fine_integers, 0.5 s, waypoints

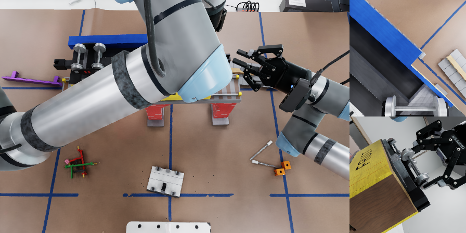R 541 -194 299, 45 89 3, 44 -25 86, 24. L 512 -68 350, 0 1 -100, 69 -73 -1, 77. Camera 188 -17 806, 35 -1 -94, -1 -100 1
54059,-19406,29901,-10332,-18996,-22230,2402,51181,-6829,35019,-29105,-11539,-115,7668

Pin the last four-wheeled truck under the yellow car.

54048,-19386,29888,-10304,-19094,-22239,2382,51180,-7029,34819,-29144,-11546,-126,3641
